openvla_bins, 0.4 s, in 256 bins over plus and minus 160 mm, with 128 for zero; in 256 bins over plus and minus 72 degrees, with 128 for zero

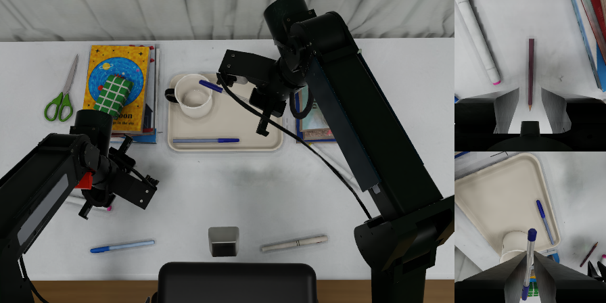R 57 -89 709, -31 21 93, -33 89 -31, 7. L -227 65 813, 2 26 97, 47 -85 22, 30. Camera 843, -1 -26 -97

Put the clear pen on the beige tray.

116 150 192 131 122 104 0 128 128 128 128 128 128 94
